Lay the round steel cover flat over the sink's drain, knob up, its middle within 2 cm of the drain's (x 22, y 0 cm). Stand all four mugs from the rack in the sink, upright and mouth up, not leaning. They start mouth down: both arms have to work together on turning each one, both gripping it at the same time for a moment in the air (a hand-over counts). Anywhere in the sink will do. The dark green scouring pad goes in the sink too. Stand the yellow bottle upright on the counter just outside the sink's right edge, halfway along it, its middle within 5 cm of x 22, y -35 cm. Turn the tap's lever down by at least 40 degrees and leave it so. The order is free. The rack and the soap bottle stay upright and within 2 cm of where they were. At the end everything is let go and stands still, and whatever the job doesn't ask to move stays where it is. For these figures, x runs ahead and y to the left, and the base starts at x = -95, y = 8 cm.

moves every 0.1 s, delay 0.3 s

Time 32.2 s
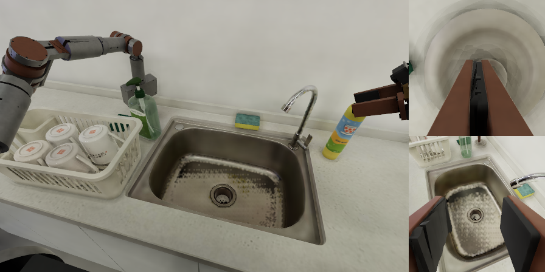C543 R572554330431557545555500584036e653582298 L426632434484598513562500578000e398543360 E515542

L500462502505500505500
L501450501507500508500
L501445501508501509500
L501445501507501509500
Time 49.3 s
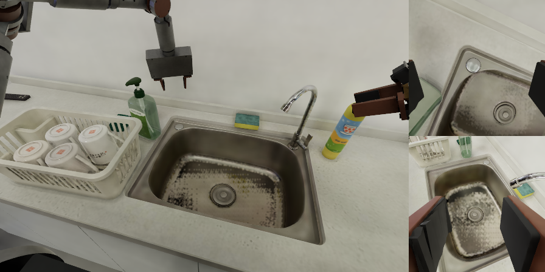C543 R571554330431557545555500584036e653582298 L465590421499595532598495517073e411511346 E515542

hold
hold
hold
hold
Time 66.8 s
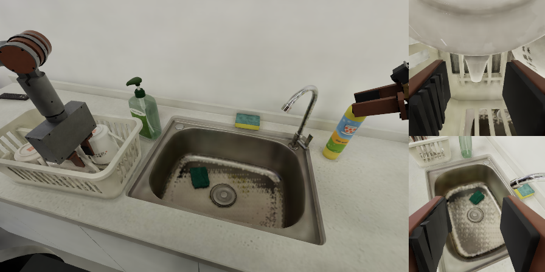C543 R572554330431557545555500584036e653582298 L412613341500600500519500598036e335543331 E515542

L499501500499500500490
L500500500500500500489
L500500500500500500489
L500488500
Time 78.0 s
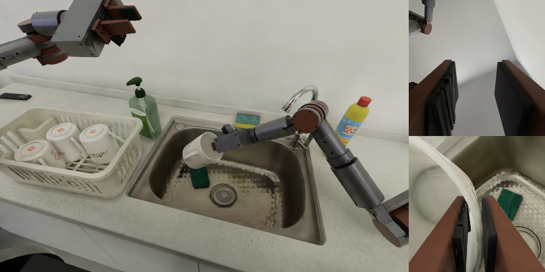C543 R511623362438571535571531564009e607612296 L465524355594490468523450584025e337558335 E515542

R575562476491486475492e527501494
R564546478492488480492e522500494
R549532483493492486492e517500496
R529517490496495492492e510500497
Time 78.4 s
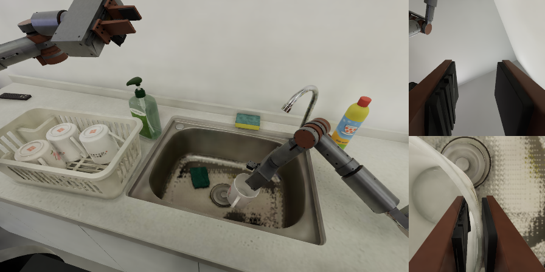C543 R545659355472595516561504579009e620613295 L465524355594490468523450584025e337558335 E515542

R511506496498498497492e504500499
R502501499
hold
hold
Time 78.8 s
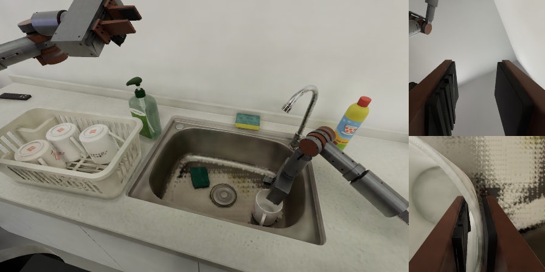C543 R562671349488599507553500585008e627613293 L465524355594490468523450584025e337558335 E515542

hold
R500500500500500500523
R500500500500500500523
R500500500500500500510
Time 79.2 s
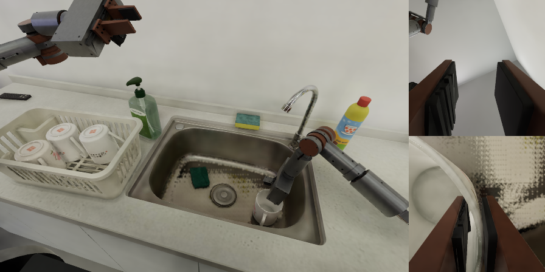C543 R563671349488599507553500585009e627613293 L465524355594490468523450584025e337558335 E515542

hold
hold
hold
R500489500
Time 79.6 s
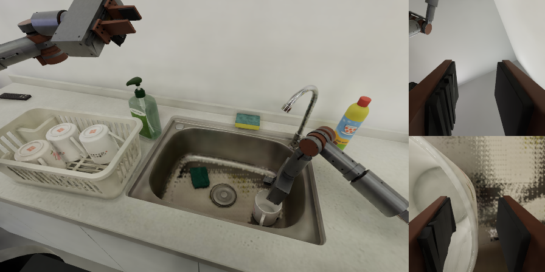C543 R563671349488599507553500585030e627612294 L465524355594490468523450584025e337558335 E515542

R500478500
R500463501501500500505
R500452501501500500505
R500459502
R500471502
R500486501
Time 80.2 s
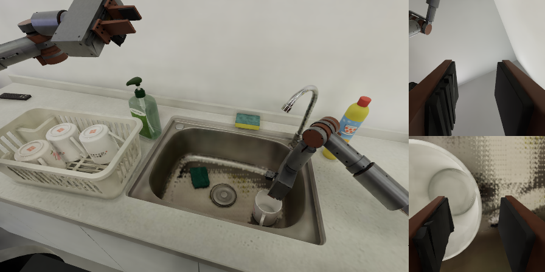C543 R562659349488599506552501585034e627609296 L465524355594490468523450584025e337558335 E515542

R499496501
hold
hold
L499501496501501501500e500499500
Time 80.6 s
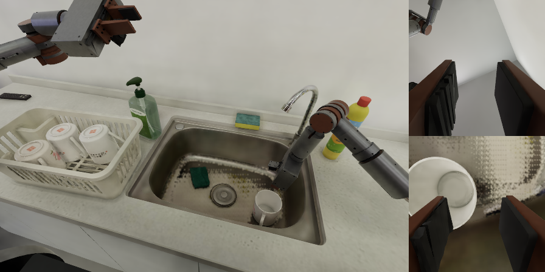C543 R562649349488599507552500585035e627604299 L465524355594490468523450584025e337558335 E515542

L496505485504504503500e498498498
L491511473507507507500e496496496
L485519463510509511500e494495494
L478528458512511515500e493495492
L471538458514511519500e492494491
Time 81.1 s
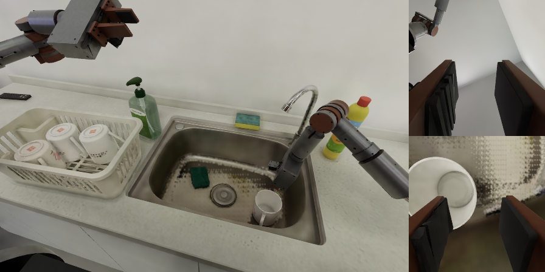C543 R562649349488599507552500585035e627604299 L464525350593495464528448580025e337557334 E515542

L464547463516510523500e490494489
L455555472516507528500e490494488
L447558484517503531500e489496487
L440557497517499533500e489497487
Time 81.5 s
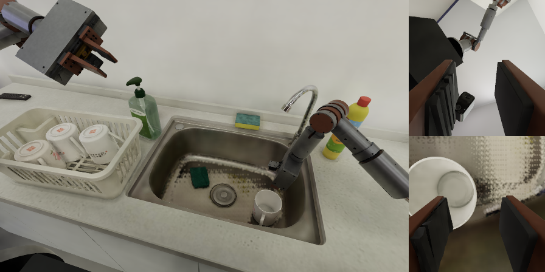C543 R562649349488599507552500585035e627604299 L454540332583526451555446564025e333555331 E515542

L435552508516494533500e490498488
L432544516516490533500e490500487
L431534521515486531500e491501489
L433523523514484528500e492502490
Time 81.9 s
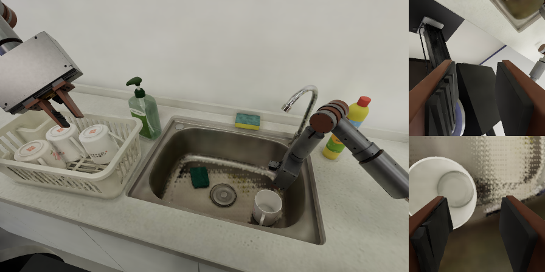C543 R562649349488599507552500585035e627604299 L429566326556572460579467551025e329553326 E515542

L437514521513483525500e493503491
L445507517511483520500e494503492
L456503513509485515500e495503493
L468500509507488511500e497502495
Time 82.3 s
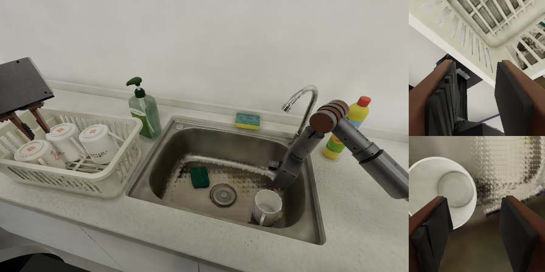C543 R562649349488599507552500585035e627604299 L399580334521597485576493564025e326554321 E515542

L482499504504493506500e498501498
L494499501501498502500e499500499
hold
hold
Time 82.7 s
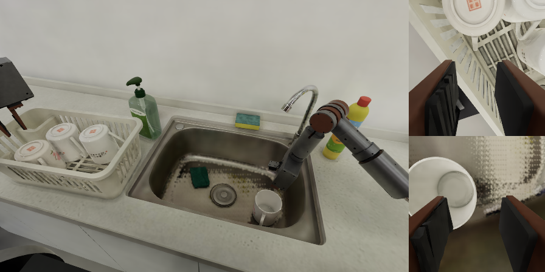C543 R562649349488599507552500585035e627604299 L382581339501600499562500578025e324555319 E515542

hold
hold
L500517501e496507495
L502553500501499501500e488523482
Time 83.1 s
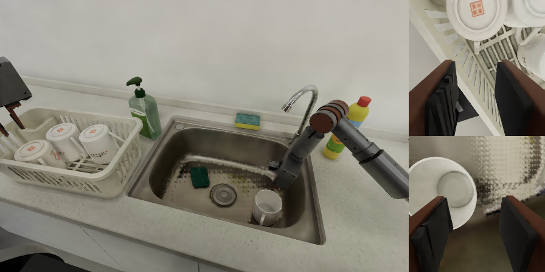C543 R562649349488599507552500585035e627604299 L381581339500600499562501579025e323556318 E515542

L503578493500501501500e483533473
L503564487e487528476
L501528491e494513489
L500505499
hold
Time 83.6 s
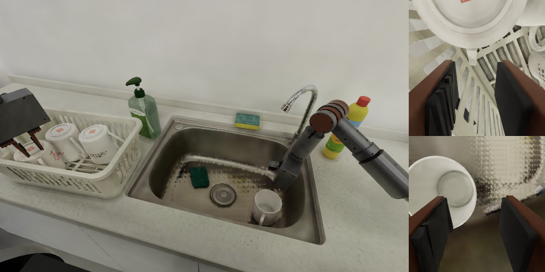C543 R562649349488599507552500585035e627604299 L382603338499600501562500578025e320563311 E515542

hold
hold
L501505500500501499500
L502511501
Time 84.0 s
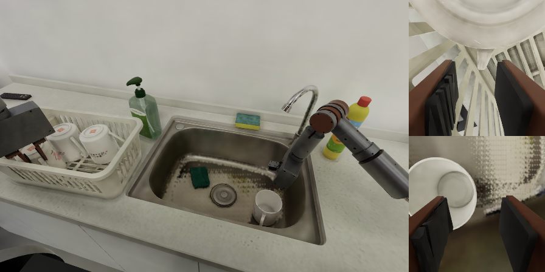C543 R562649349488599507552500585035e627604299 L383608336499600500562501578025e319566309 E515542

L501509500
L500509500
L501512501499501500500
L501508500499501500476
L500502500500500500476
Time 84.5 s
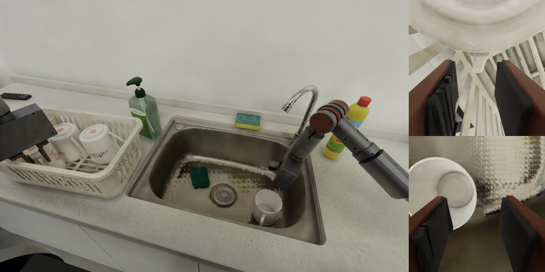C543 R562649349488599507552500585035e627604299 L383610337500600501563499578025e318567308 E515542

L500500500500500500490
L500500500500500500490
L500500500500500500490
L500491500
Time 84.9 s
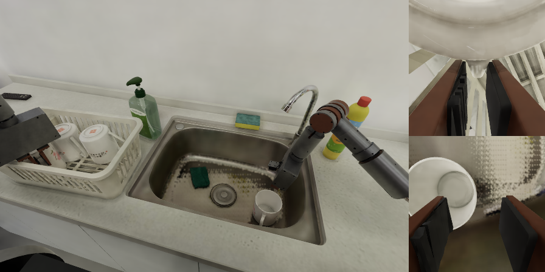C543 R562649349488599507552500585035e627604299 L383613337500600500563500577012e318567308 E515542

L500482500
L500469501
L500458501
L501453502
L501452502
L501453502
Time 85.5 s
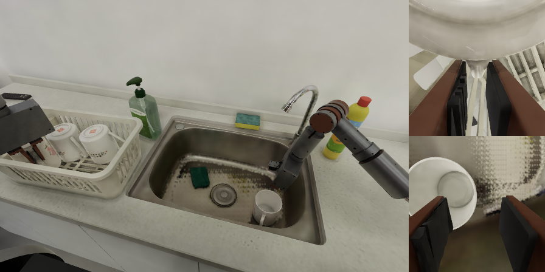C543 R562649349488599507552500585035e627604299 L383604337500600498564501577012e319564311 E515542

L501455501
L501467501
L501477501
L500489500
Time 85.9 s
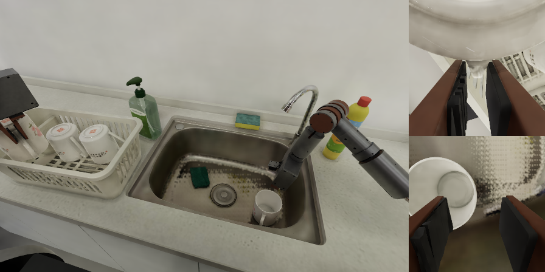C543 R562649349488599507552500585035e627604299 L383584337500600499563501577012e323556317 E515542

L500497500
hold
hold
L504500499499502499490e500500500
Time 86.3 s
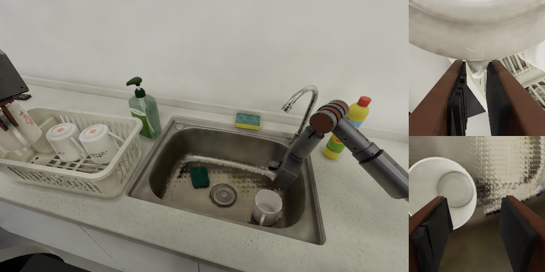C543 R562649349488599507552500585035e627604299 L383576338500600499564501577012e325550320 E515542

L514500497497505495490e502499502
L528499494494510491490e504497504
L541497491491514487490e506496507
L551494487488516482490e508496510
L560489484486516477490e509497511
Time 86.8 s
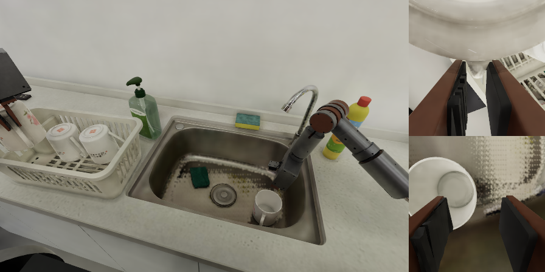C543 R562649349488599507552500585035e627604299 L388576337506600496568499573012e326550320 E515542

L567481483484515474490e512497514
L571472485483514471490e514498517
L572463490482510468490e515501518
L571456499481505467490e516504518
